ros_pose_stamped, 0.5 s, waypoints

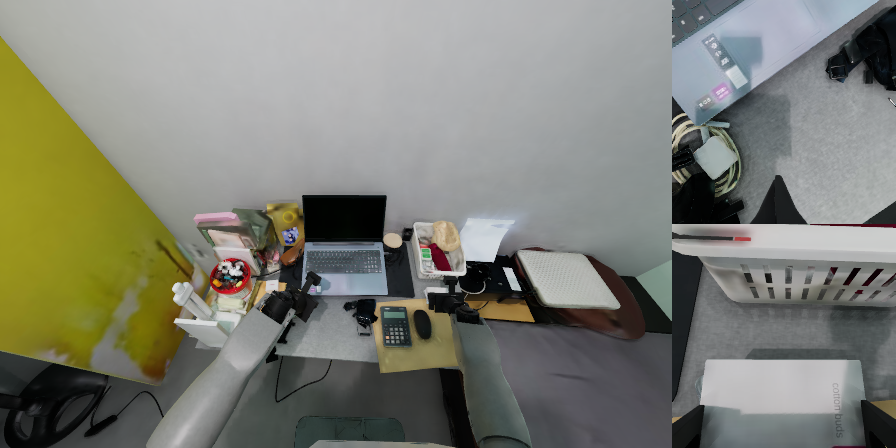R 563 -349 55, 71 0 -71, -1 -100 0, 80. L 477 157 177, 42 -29 -86, -57 -82 0, 0. Base. Camera 156 58 964, 65 2 -76, 2 -100 0
right_pose: {position: {x: 0.5628, y: -0.3487, z: 0.0546}, orientation: {x: 0.924, y: -0.005, z: 0.383, w: 0.000}}
right_gripper: {position: 0.0801}
left_pose: {position: {x: 0.4765, y: 0.1574, z: 0.1768}, orientation: {x: 0.920, y: -0.291, z: 0.252, w: 0.078}}
left_gripper: {position: 0.0000}
base: {forward: 0.0000, left: 0.0000, turn_left: 0.000}

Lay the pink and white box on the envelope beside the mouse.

right_pose: {position: {x: 0.5048, y: -0.3709, z: 0.0571}, orientation: {x: 0.925, y: 0.004, z: 0.379, w: 0.001}}
right_gripper: {position: 0.0758}
